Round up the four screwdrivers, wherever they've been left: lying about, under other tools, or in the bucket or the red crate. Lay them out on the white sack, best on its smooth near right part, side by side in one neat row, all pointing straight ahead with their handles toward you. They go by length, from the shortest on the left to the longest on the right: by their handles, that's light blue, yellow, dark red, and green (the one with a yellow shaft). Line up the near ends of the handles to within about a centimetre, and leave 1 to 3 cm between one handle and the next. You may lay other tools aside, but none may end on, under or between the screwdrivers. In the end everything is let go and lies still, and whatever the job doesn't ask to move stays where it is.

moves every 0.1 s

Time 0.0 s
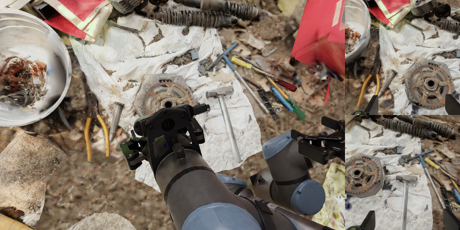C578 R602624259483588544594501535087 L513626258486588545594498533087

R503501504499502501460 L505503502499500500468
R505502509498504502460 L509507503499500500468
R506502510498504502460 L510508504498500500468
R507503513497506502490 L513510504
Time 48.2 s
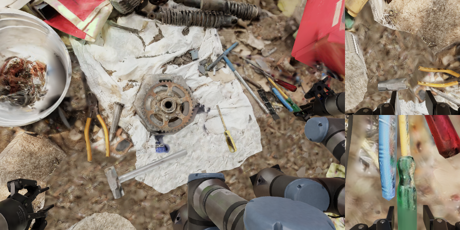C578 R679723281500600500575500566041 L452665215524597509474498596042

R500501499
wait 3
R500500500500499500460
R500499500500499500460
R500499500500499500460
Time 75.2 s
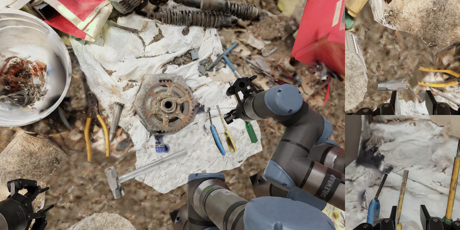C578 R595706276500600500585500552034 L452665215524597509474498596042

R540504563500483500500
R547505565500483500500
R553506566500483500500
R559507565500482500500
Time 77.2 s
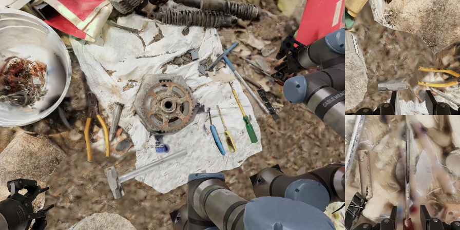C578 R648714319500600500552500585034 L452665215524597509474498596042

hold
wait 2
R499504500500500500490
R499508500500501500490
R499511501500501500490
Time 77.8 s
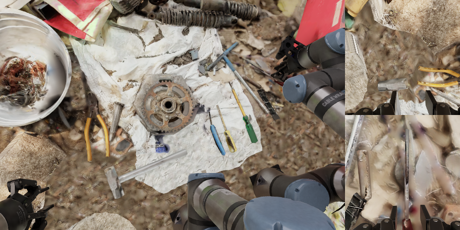C578 R648715319500600500552500585030 L452665215524597509474498596042

R499513500
R500513500
R500512500
R500511500
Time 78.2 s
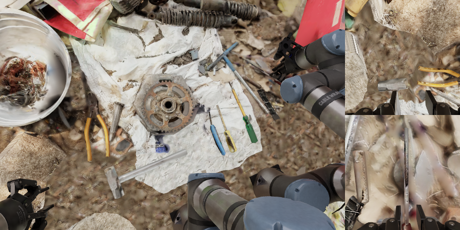C578 R648718320500600501553500585024 L452665215524597509474498596042

R500510499
R500509499
R500509499
R500508499
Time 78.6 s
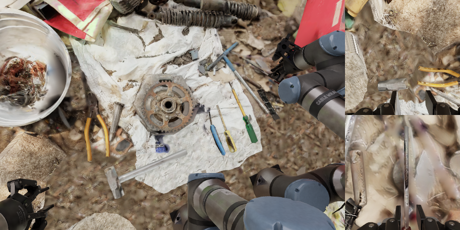C578 R648720320500600501553500585024 L452665215524597509474498596042

R500508499
R500507499
R500506499
R500506499
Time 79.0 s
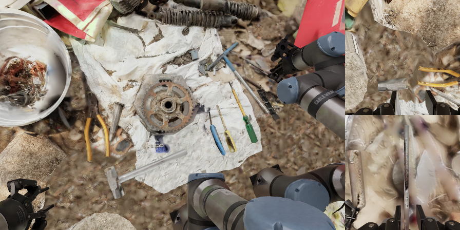C578 R648721320500600501553500585024 L452665215524597509474498596042

R500505498
R500505498
R500505498
R500505499
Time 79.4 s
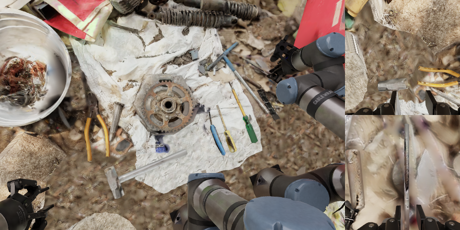C578 R648723320500600501553500585024 L452665215524597509474498596042

R500505499
R500505499
R500505499
R500505499
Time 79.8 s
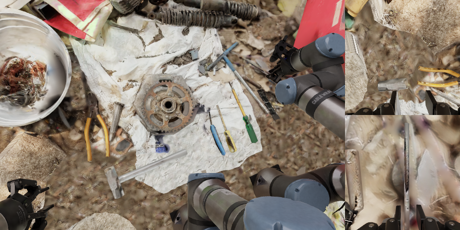C578 R648724320500600501553500585024 L452665215524597509474498596042

R500505499
R500504499
R500503499
R500502499
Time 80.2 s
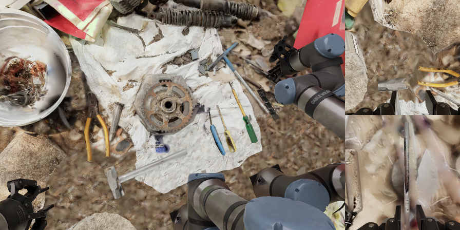C578 R648724320500600501553500585024 L452665215524597509474498596042

R500501499
hold
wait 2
R500500499500501500476
R500499499500501500476
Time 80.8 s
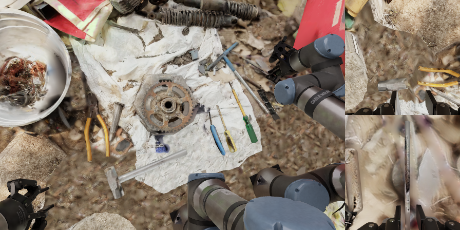C578 R648725319500600500553500585024 L452665215524597509474498596042

R500499500500501500476
hold
R499492500500500500490
R499485501500500500493
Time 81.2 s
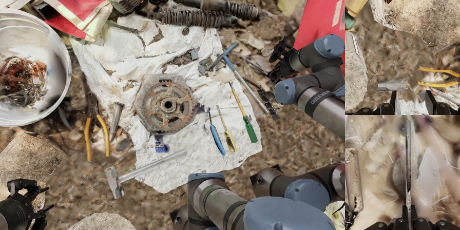C578 R648724319500600500553500585007 L452665215524597509474498596042

R498473499500500500493
R497463498500501500493
R490453490500505500493
R483446483500508500493
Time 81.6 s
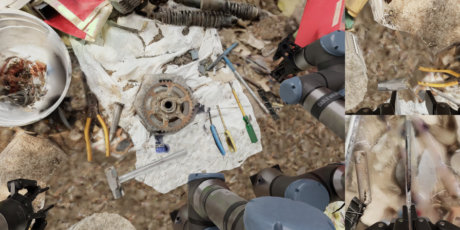C578 R647717318500600500555500584007 L452665215524597509474498596042

R479449480500510500493
R478454478500511500493
R483468483500508500493
R488479489500505500493
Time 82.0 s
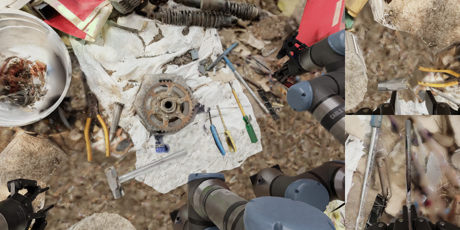C578 R642706313500600500561500579007 L452665215524597509474498596042

R493489494
R496494497
R498497499
R499498500
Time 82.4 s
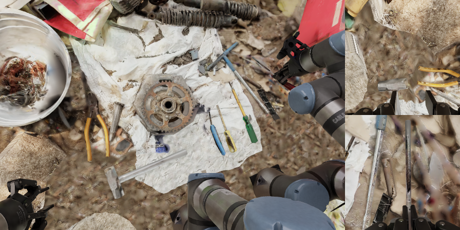C578 R641704312500600500563500578007 L452665215524597509474498596042

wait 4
R499501500500501500493
R494502497500503500493
R486503492500505500493
R477505486500508500493
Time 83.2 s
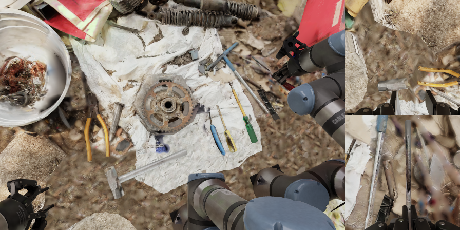C578 R639704312500600500564500577007 L452665215524597509474498596042

R469506479500511500493
R461508473500514500493
R456509467500517500493
R452511462500520500493
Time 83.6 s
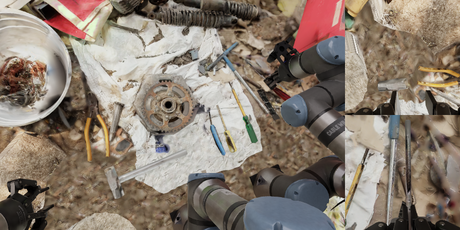C578 R630705306500600500572500569007 L452665215524597509474498596042

R451512457500521500493
R451513454500523500493
R453514451500523500493
R456514449500523500493
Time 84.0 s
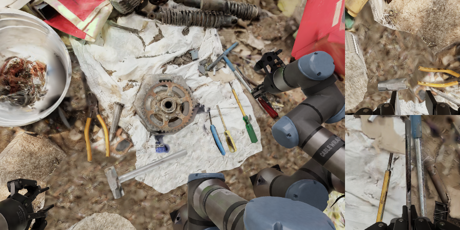C578 R618708296500600500584500555007 L452665215524597509474498596042

R460515449500523500493
R465514451500522500493
R470514453500521500493
R476513458500519500493
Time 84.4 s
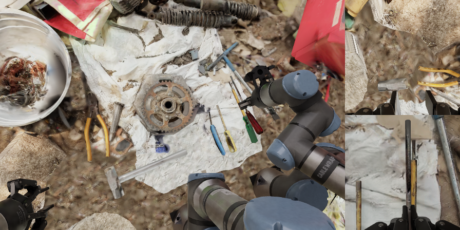C578 R609711284500600500592500538007 L452665215524597509474498596042

R481512463500516500493
R486510470500513500493
R490508478500509500493
R494505486500506500493
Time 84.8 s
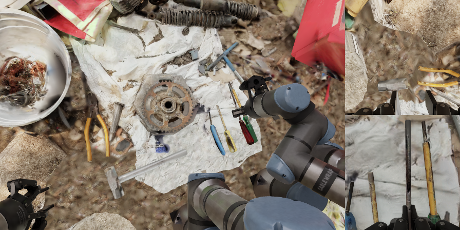C578 R605713277500600500596500527007 L452665215524597509474498596042

R497503491500503500493
R499502495
R500501497
hold
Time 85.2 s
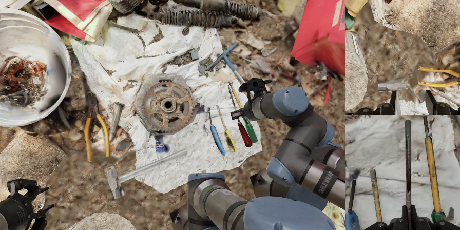C578 R604714275500600500597500525007 L452665215524597509474498596042

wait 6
R500504500
R500507500
R500510500
R500511500
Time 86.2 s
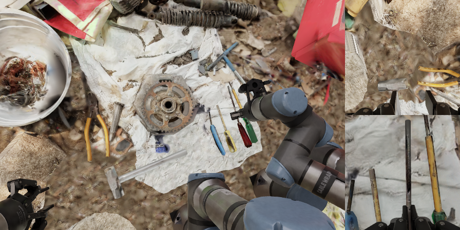C578 R604715275500600500597500525007 L452665215524597509474498596042

R500511500
R500511500
R500510500
R500509500
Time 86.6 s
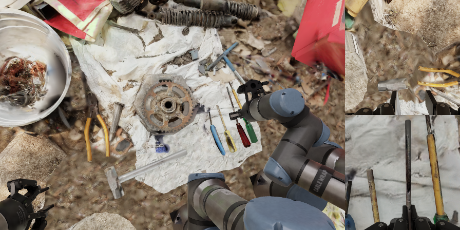C578 R604718275500600500597500525007 L452665215524597509474498596042

R500508500
R500508500
R500507500
R500506500
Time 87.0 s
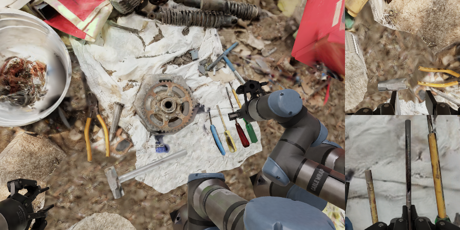C578 R604720275500600500597500525007 L452665215524597509474498596042

R500505500
R500504500
R500504500
R500504500
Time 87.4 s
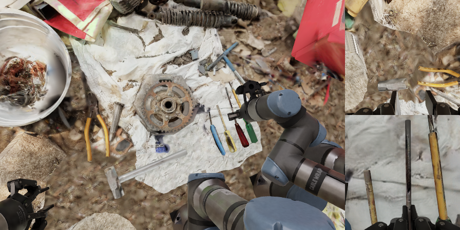C578 R604721275500600500597500525007 L452665215524597509474498596042

R500504500
R500505500
R500505500
R500505500
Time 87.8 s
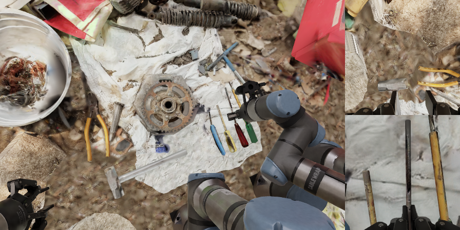C578 R604722275500600500597500525007 L452665215524597509474498596042

R500505500
R500504500
R500504500
R500503500
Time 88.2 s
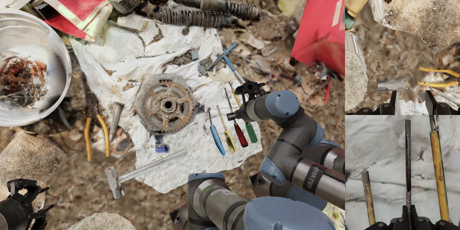C578 R604723275500600500597500525007 L452665215524597509474498596042

R500502500
hold
hold
hold
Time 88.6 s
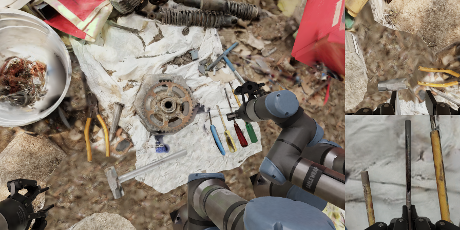C578 R604723275500600500597500525007 L452665215524597509474498596042

R500500500500500500515
R500499500500500500515
R500498500500500500515
R500498500500500500515
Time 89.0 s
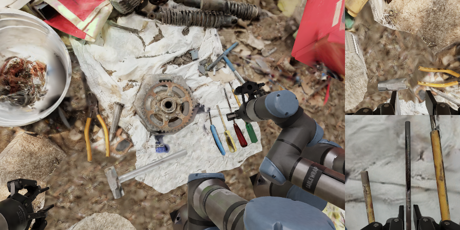C578 R604723275500600500597500525018 L452665215524597509474498596042

R500491500500500500506
R499483500
R500470499
R500458498
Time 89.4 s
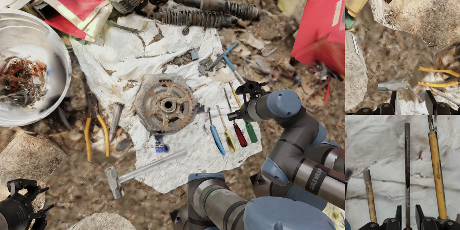C578 R604720275500600500597500525021 L452665215524597509474498596042

R503444492500499500500
R505433487
R507425481500497500500
R509421477500496500500
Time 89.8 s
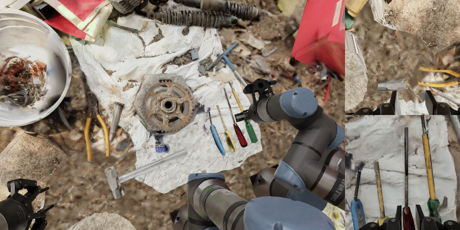C578 R605705272500600500596500526021 L452665215524597509474498596042

R510419475500496500500
R511418473500496500500
R511418473500496500500
R512418472500496500500
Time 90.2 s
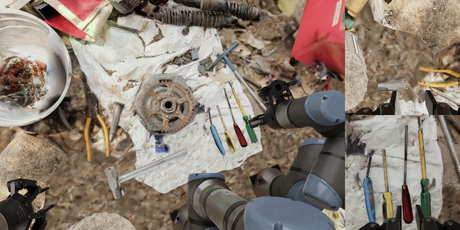C578 R607686266500600500595500530021 L452665215524597509474498596042

R511427475500496500500
R510436478500496500500
R507454485
R505470490
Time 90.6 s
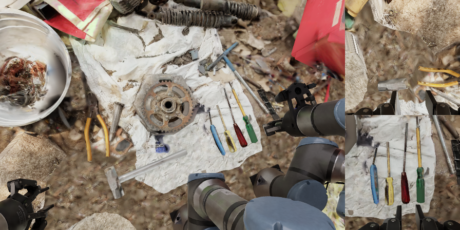C578 R609670261501600500594500533021 L452665215524597509474498596042

R503483495
R502491497
R501496499
R500497499
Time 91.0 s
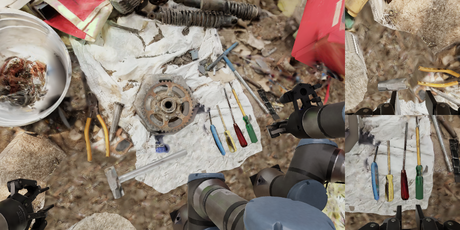C578 R610667260501600500594500534021 L452665215524597509474498596042

hold
hold
hold
hold
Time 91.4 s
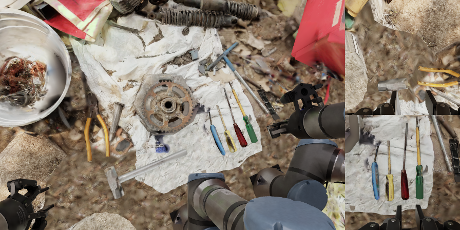C578 R610667259500600500594500534021 L452665215524597509474498596042

hold
hold
hold
hold
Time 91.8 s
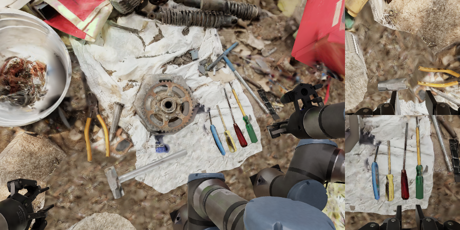C578 R610667259500600500594500534021 L452665215524597509474498596042

hold
hold
hold
hold
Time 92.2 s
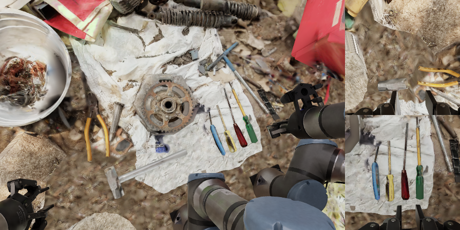C578 R609667259500600500594500534021 L452665215524597509474498596042

hold
hold
hold
hold
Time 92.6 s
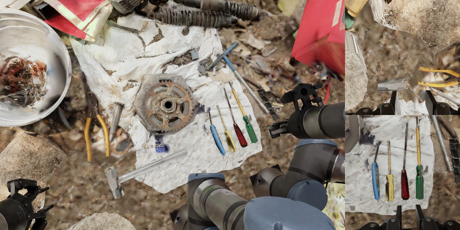C578 R609667259500600500594500534021 L452665215524597509474498596042

done
